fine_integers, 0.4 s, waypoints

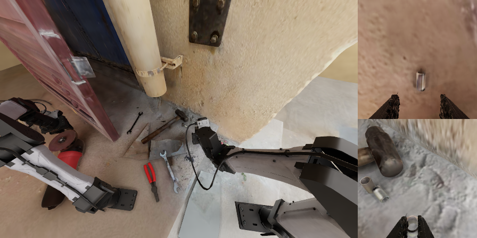R 347 -46 353, 83 28 -48, 30 -95 -3, 12. L 287 728 355, 17 16 -97, 64 -77 -2, 37. Camera 55 1 849, 58 10 -81, 10 -99 -5
34735,-4641,35262,-25298,-3632,-14942,1185,28684,72850,35471,-28490,-10202,-3313,3687

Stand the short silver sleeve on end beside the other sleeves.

34826,-4468,34765,-25277,-3731,-14930,840,28588,72788,33926,-28651,-10287,-3003,3750
